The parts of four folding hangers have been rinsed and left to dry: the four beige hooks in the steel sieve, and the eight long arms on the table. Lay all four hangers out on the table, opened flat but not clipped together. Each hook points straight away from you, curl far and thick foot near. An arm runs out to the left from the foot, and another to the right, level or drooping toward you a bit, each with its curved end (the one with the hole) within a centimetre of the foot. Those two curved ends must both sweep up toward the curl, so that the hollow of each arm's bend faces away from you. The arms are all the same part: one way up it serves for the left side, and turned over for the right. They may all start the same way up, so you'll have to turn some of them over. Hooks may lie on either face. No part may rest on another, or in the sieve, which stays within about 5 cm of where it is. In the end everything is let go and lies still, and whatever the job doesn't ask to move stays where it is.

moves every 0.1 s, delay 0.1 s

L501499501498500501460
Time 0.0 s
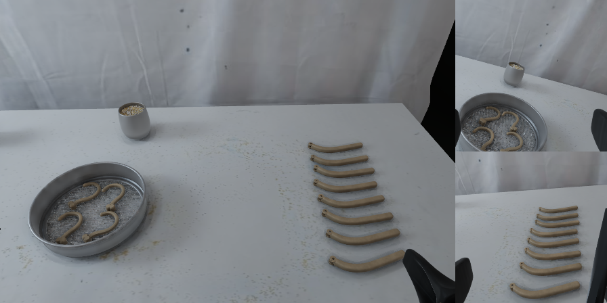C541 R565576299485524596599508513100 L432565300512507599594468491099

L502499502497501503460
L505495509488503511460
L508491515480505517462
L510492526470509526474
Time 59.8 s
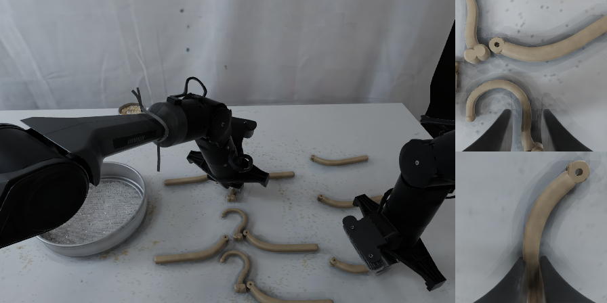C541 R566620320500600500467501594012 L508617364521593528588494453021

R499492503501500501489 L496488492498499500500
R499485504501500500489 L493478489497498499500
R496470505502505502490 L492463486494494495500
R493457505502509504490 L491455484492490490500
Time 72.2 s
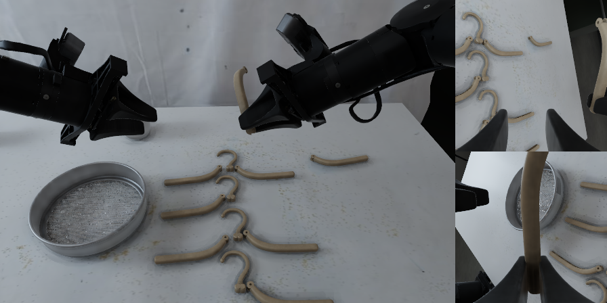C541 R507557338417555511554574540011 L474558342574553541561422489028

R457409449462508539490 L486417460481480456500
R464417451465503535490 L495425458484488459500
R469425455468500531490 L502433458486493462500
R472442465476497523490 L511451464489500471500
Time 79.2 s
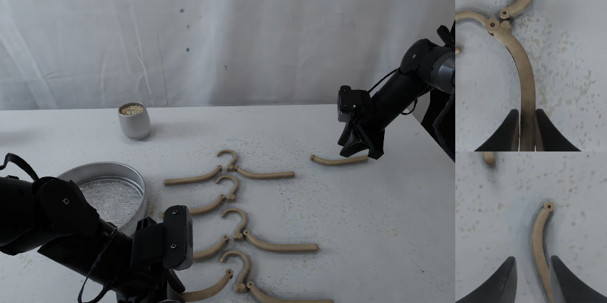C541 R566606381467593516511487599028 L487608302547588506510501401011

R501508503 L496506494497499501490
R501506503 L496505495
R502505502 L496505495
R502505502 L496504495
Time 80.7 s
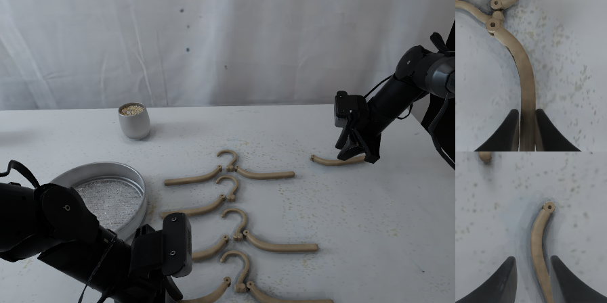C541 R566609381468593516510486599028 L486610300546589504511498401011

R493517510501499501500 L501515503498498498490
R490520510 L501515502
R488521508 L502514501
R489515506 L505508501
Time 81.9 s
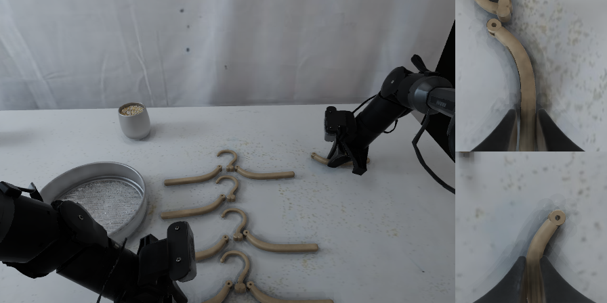C541 R563619384467593517510485598012 L487617302547588505516497401020

R495488499499500501489 L502500499
R490479495498501501490 L502495499501503499500
R485470492498502500490 L501490499
R467469484497505500490 L498477502501502497500
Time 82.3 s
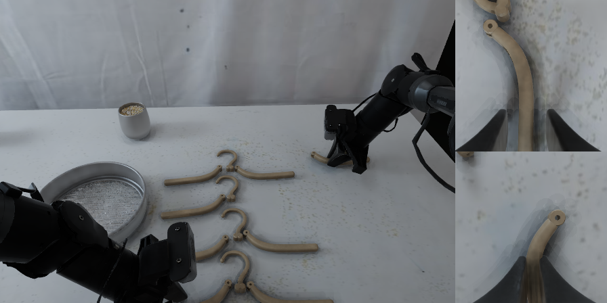C541 R562617384467593517510486598012 L487618302547588505515497401028

R449471478497508500490 L496464505502501495500
R434479466495510500490 L486449512505500494500
R427483460495512500490 L476439517508499495500
R431486453496513500490 L468435524513498496540
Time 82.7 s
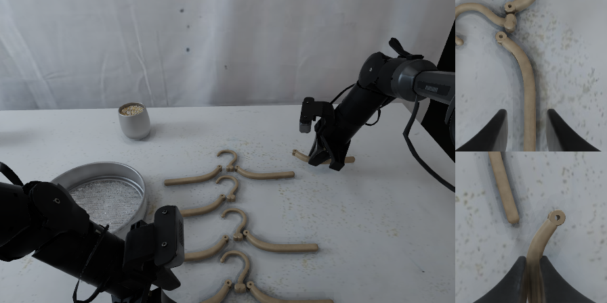C541 R546610374469594513517492598012 L484607303551586507515499401028

R436486449497513500490 L464435528517497496540
R448492454497510501490 L467439530520496496537
R459497461498508501490 L470442531522496495517
R474502475499505501490 L476452526520497496506
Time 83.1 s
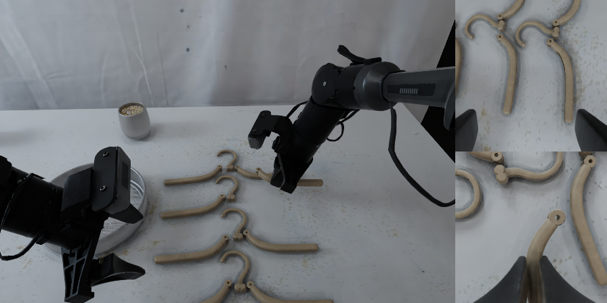C541 R525608357472595511527498596012 L472588313554581525521516403076

R483505485500503501490 L481460520517498497500
R491502494 L489472513512499498500
R495499499 L495480507508500498500
R496496501 L499486504505501499500
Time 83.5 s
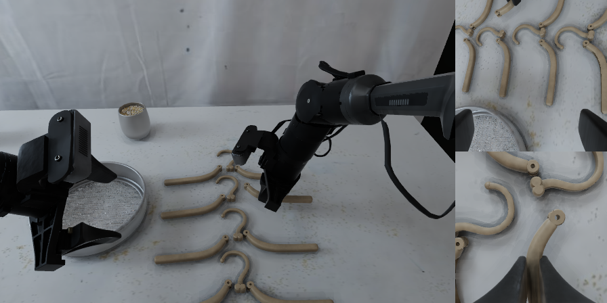C541 R520611351472596509529499596012 L466578319554575539524531408079

R497495501 L501489502503501499500
R497495501 L501490501
R497495501 L501491501
R497494501 L501491501
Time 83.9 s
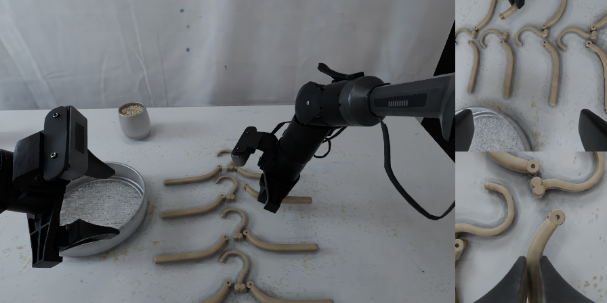C541 R520611351472596510529499596012 L466577319554574540523532408079

R497494501 L501491501
R498495501 L501493501
R498496501 L500496500
R499498500
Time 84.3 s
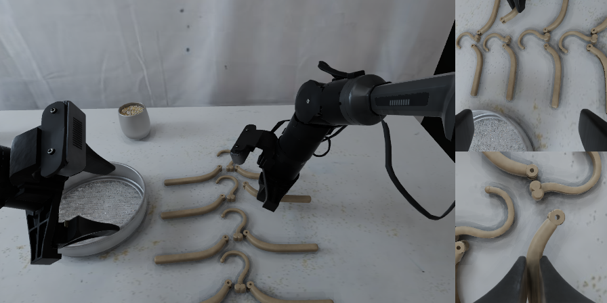C541 R520610351472595511530498595012 L466575319555573540523533409079

hold
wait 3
R500502501499498500490
R499503501499496499490
R498506502499493499490
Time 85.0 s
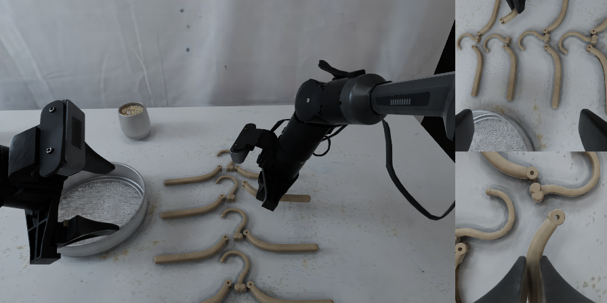C541 R519610351471595511530498595012 L466575319555573540523533409079

R497510501499489498490
R498513500499489498490
R498514499499491498490
R499516499499494499490
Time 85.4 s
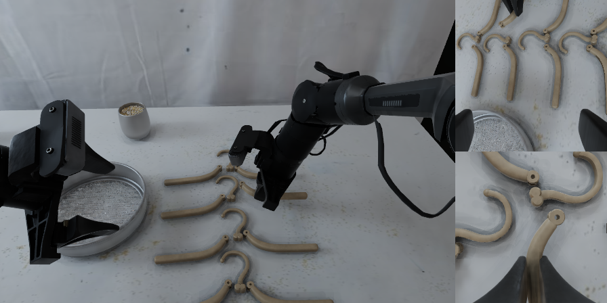C541 R519612352471595510523497597012 L466575319555573540523533409079

R499517499499496499490
R497513499
R495510501499499499490
R497508500
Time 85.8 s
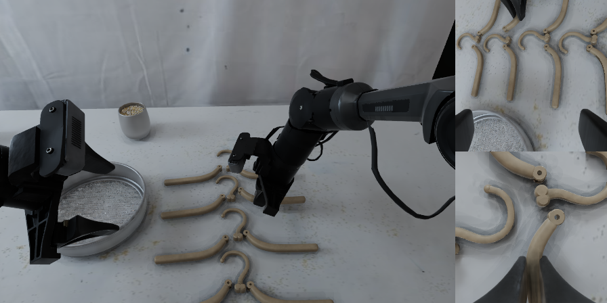C541 R518615352471595508520497598012 L466575319555573540523533409079

R498507501
R499506501
R500506501
R501506501500500500518
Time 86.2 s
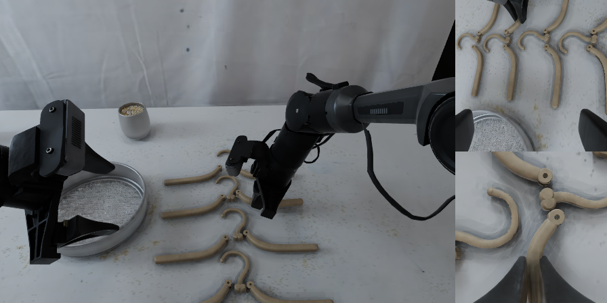C541 R517616351472596508519498598012 L466575319555573540523533409079

R501506501500499500518
R501506500499499500514
R501506499
R503499499
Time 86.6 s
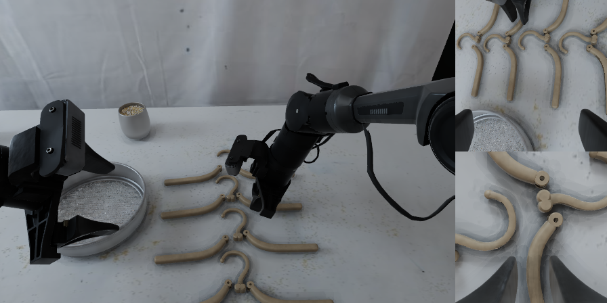C541 R517616352471595509520497598028 L466575319555573540523533409079

R506492498
R515477494498500500500
R523463490
R538448482499502505500
R550441475499504509500
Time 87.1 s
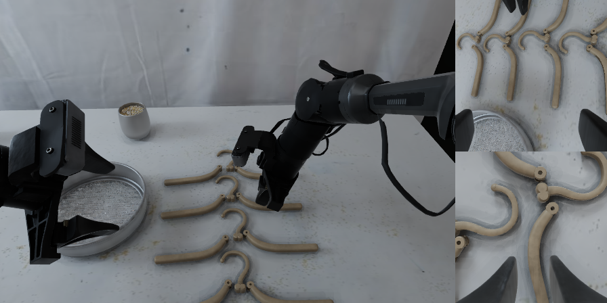C541 R521609351470595509521498598028 L466575319555573540523533409079

R556443466500506514540
R555447462502507517540
R547454458505507518538
R540457457508508519519
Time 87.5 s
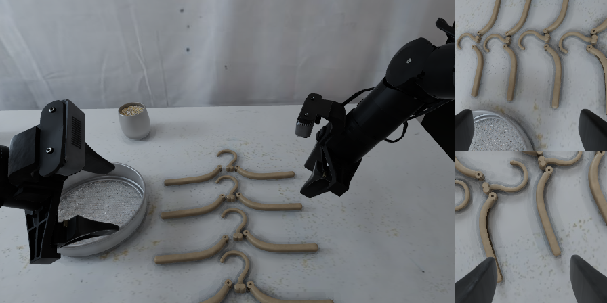C541 R539590341457589514530500595066 L466575319555573540523533409079

R529465461510507516507
R521471467510506514500
R511482477507503509500
R505489485505501506500
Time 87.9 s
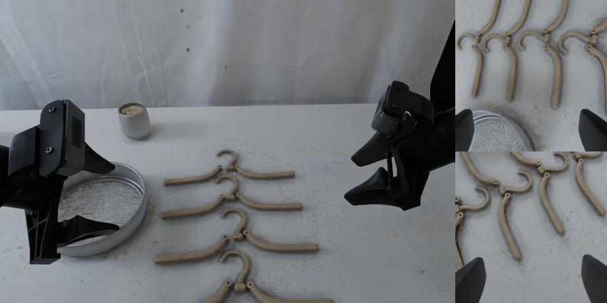C541 R550578330445578528540496592078 L466575319555573540523533409079

R501494492502500503500
R500497495
R499498497
R499499497
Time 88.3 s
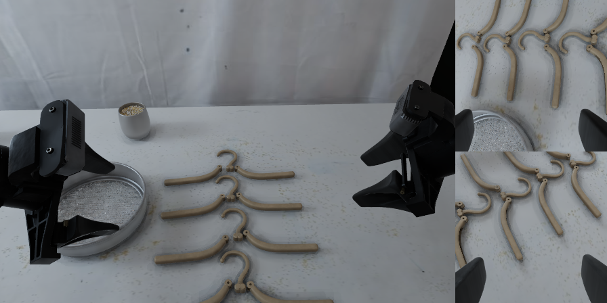C541 R551576328443576532542494591078 L466575319555573540523533409079

R499499497
R499499497
R499499497
R499500498
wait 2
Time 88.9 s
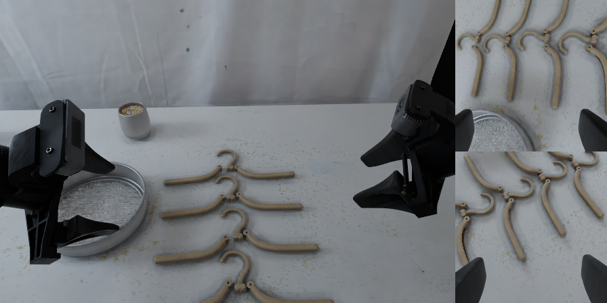C541 R550576327442575531541495591078 L466575319555573540523533409079

hold
L501502501499500500460
L503504502498500500460
L510517506492502502466
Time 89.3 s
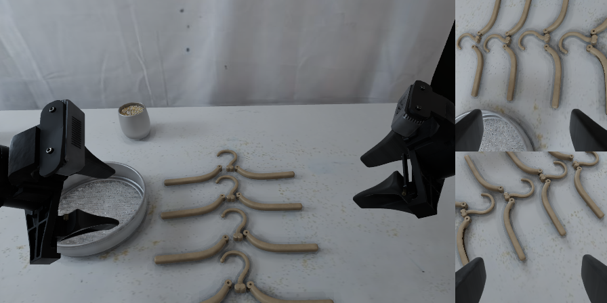C541 R550576327442575531541495591078 L466575319555573541523534409055

L516530510486504503486
L525551510479507505495
L530566509475508507500
L530573504477508508500
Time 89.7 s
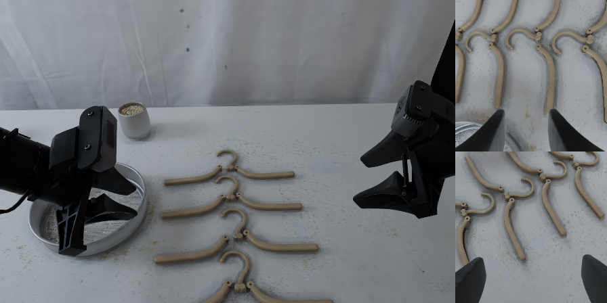C541 R550576327442575531541495591078 L472584323555579527518521404031

L527572500481507507500
L519556499488505505500
L512542500494503503500
L507524502
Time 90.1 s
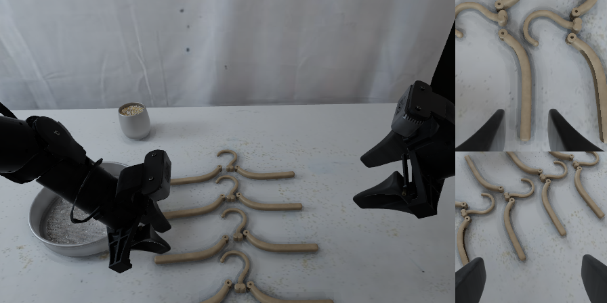C541 R550576327442575531541495591078 L480605323551586505510500401031

L504515501
L502509499
L501507499
L500507498
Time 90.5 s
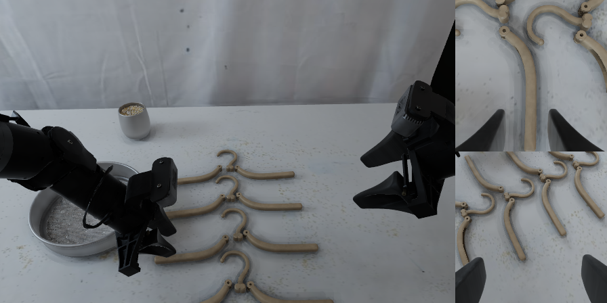C541 R550576327442575531541495591078 L481608324551586506510501401031

L500507498
L500505498
L500504498
L500502499
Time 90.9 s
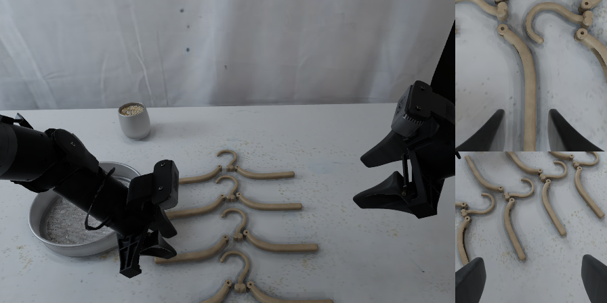C541 R550576327442575531541495591078 L481609324551586505510500400031

hold
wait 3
L501503498
L502505498
L506512498
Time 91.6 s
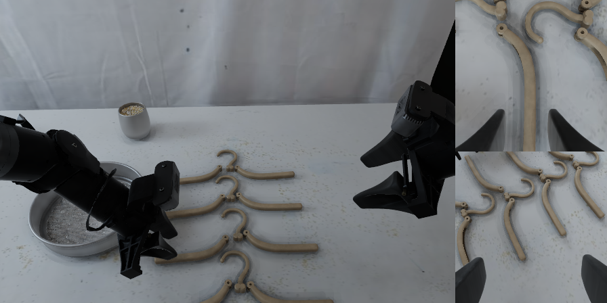C541 R550576327442575531541495591078 L481610324550586505510500400031

L510519497498500500500
L512524498
L513525499
L509518501
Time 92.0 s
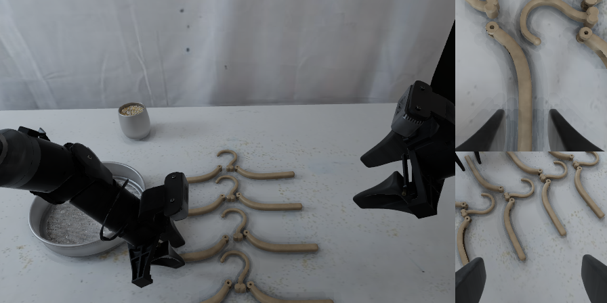C541 R550576327442575531541495591078 L484616323550586503509498400031

L506511502501500501500
L503504502
L502502501
L501501501501500500469
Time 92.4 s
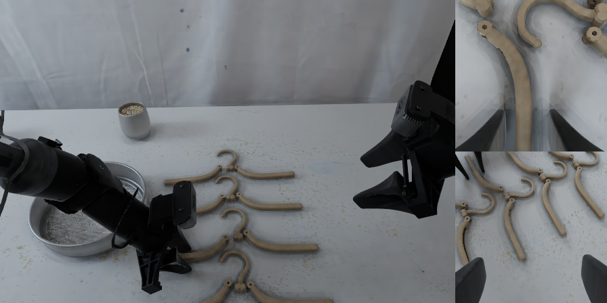C541 R550576327442575531541495591078 L486619323550587504509499400031

L501500502501500500469
L500499501501500500484
L500499501501500500489
L501493501501501500489
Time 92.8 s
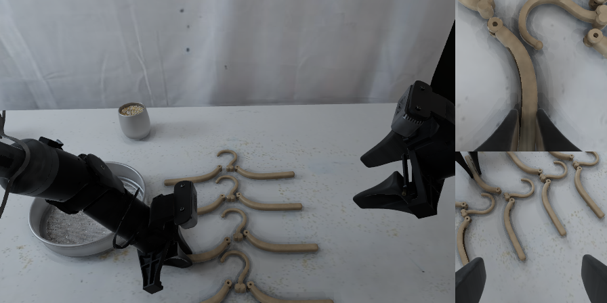C541 R550576327442575531541495591078 L487619323550587504509499400012

L501488501501501499489
L500476503
L499465504501500500490
L497461508501499501490
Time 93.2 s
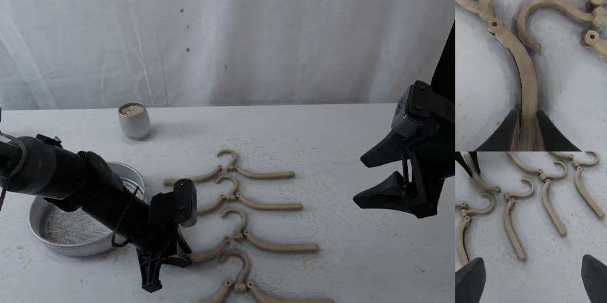C541 R550576327442575531541495591078 L487617323550587504509499400012

L494463510502497502490
L494475507501497503490
L496485504501498503490
L499497500
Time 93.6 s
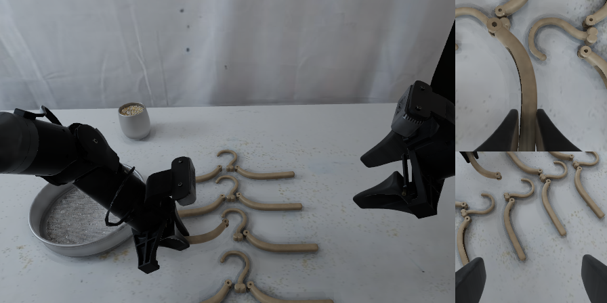C541 R550576327442575531541495591078 L486609325547588506511500401012

L501505498499500501490
L502505498
L501505498
L501502498
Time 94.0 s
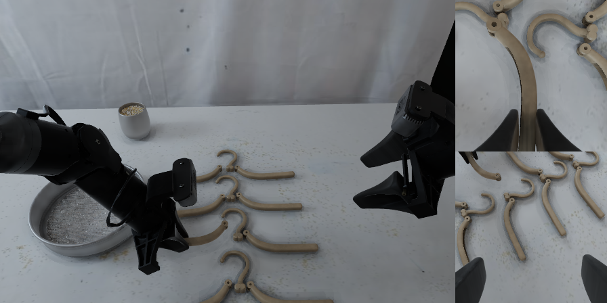C541 R550576327442575531541495591078 L486609325546589504511499401012

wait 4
L500501501
L501501502499498500490
L503504504498496500490
L504507507497495500490
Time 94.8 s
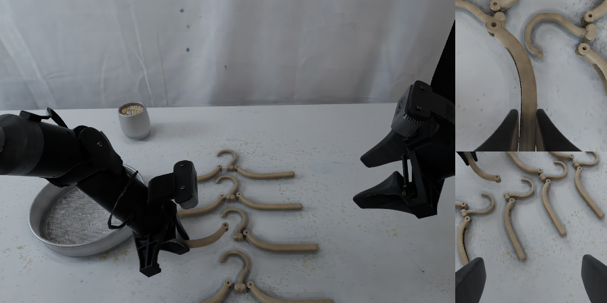C541 R550576327442575531541495591079 L486610324546589504512498401012

L505509507497495500490
L505508508497496500490
L504509505
L503510503500500500490
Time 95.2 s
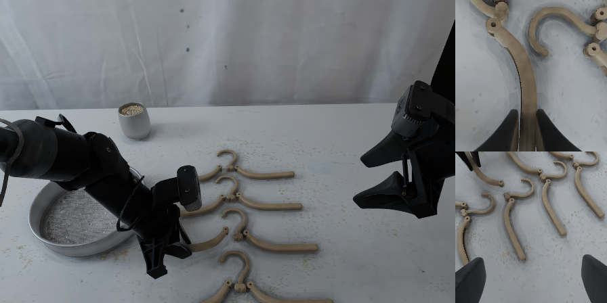C541 R550576327442575531541495591079 L487614325545589502516494401012

L505506504
L506502505501500499490
L505500504
L504498505
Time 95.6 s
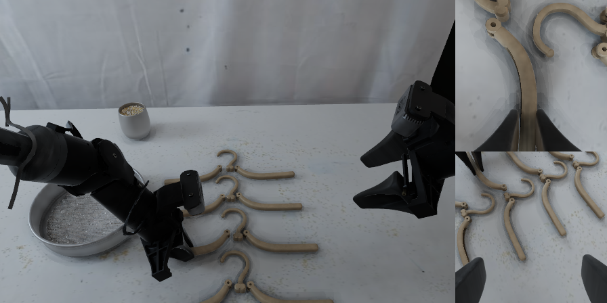C541 R550576327442575531541495591079 L487617325545589502517493402012

L503499504
L503500504502501500490
L502500504502501500518
L502499503502501500518
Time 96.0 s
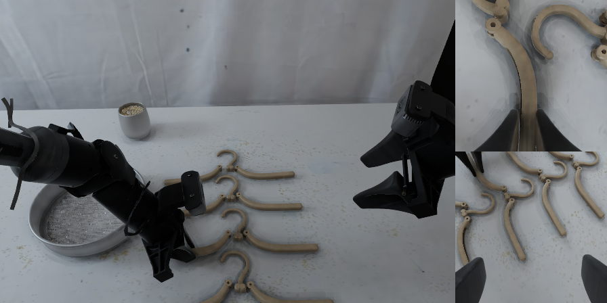C541 R550576327442575531541495591079 L488617325545589501517493402013

L501498504502501500514
L501498503
L502492502
L502486501501501499500
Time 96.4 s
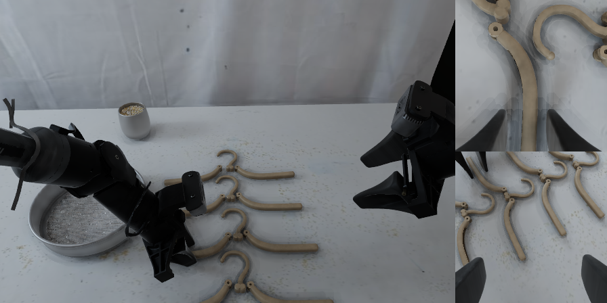C541 R550576327442575531541495591079 L488618325545589502517494402029

L502470506
L502456511
L500452527500498502500
L497455541499495505500
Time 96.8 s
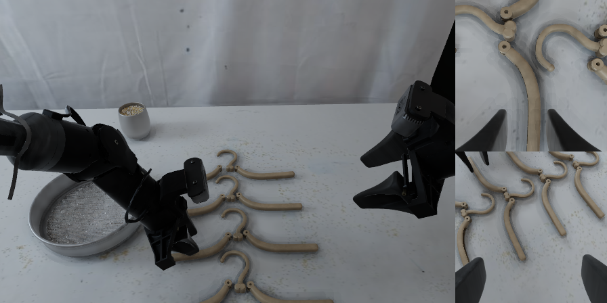C541 R550576327442575531541495591079 L490610328546589503516495401029

L492471561499491507500
L489488572499489509500
L484507575499488510500
L482516573499487510500
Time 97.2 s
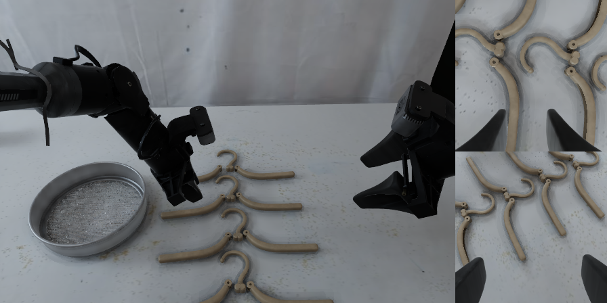C541 R550576327442575531541495591079 L489601349540591508524498403029

L485519559500489508500
L490518547500491506500
L497513528500494503500
L503508516500497501500
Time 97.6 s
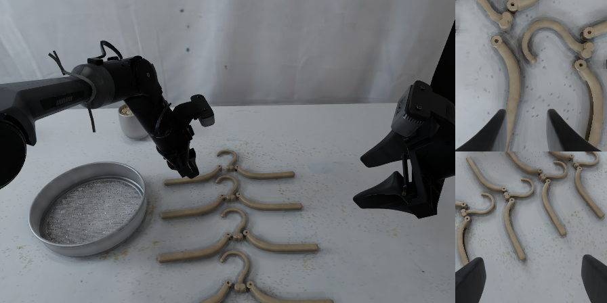C541 R550576327442575531541495591079 L486608368532594512535500406029

L504503506
L503500503501499500500
L502498501
L500497501
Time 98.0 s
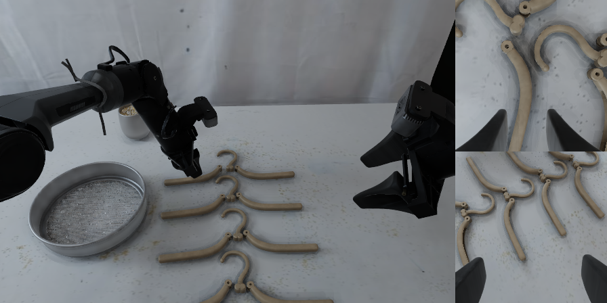C541 R550576327442575531541495591079 L487610370532594511536499407029

L499497502
L499498502
L499498502
L499498501
L499498501
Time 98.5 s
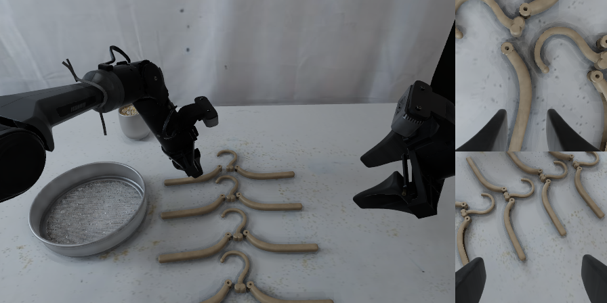C541 R550576327442575531541495591079 L487610370532594512536499407029

L499498501
L499498500
hold
L500498500
L502500501500501499500
L504503502
L508510504
L512518505500501498500
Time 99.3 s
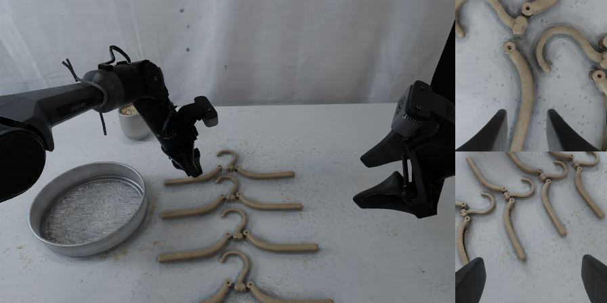C541 R550576327442575531541495591079 L487610371532594512537500407029

L513525505
L512529504
L510522503
L508514503
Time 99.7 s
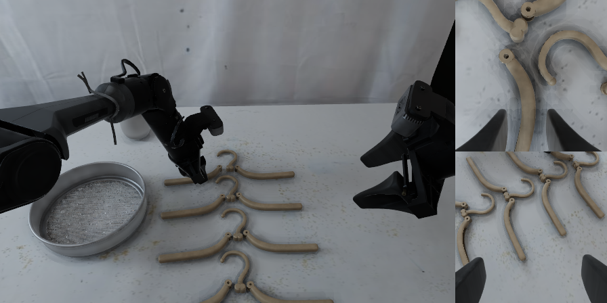C541 R550576327442575531541495591079 L490617372532594512536500407029

L506507502
L505503502
L504501502500501498471
L504500502500501498471
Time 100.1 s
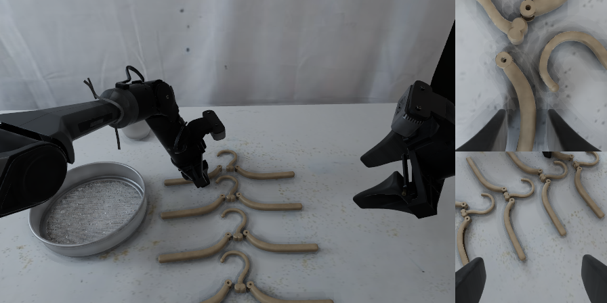C541 R550576327442575531541495591079 L491619372532594512536500407022

L504499502501501498485
L503500501500501499489
L503496500500501499489
L502491498499500499489
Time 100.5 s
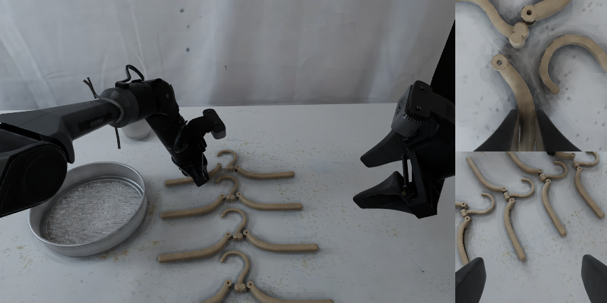C541 R550576327442575531541495591079 L491618373533594513536500407012

L499480499500500500490
L497468501501500501490
L495463505504501503490
L492464507506501504490
L493478505506501505490
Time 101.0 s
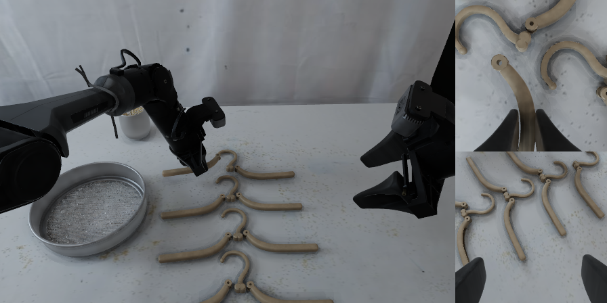C541 R550576327442575531541495591079 L490609374530594515535504407012

L496490503505501504490
L501503499502501503490
L504513496499501502490
L504512496
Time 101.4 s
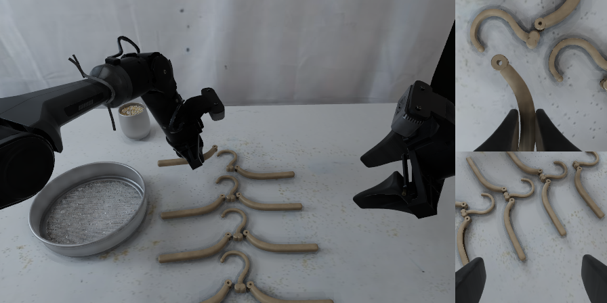C541 R550576327442575531541495591079 L489607374527594519534509406012

L503510497
L501510498
L500509499
L500508499
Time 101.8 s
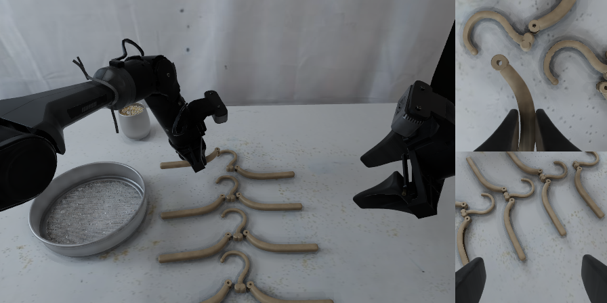C541 R550576327442575531541495591079 L490607373527595518534508406012

L500508499
L500508499
L500507499
L500505499
hold
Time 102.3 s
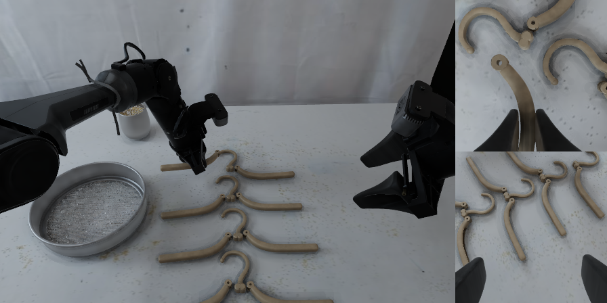C541 R550576327442575531541495591079 L490609373527595517534508406012

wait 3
L500501500500501501490
L501503500500502501490
L503508500501504502490
L505510501503506503490
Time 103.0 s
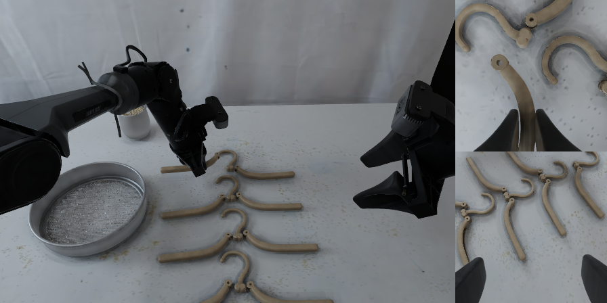C541 R550576327442575531541495591079 L490611373526595517533507406012

L505510502503506503490
L505511502503506503490
L503511501502504502490
L502510502
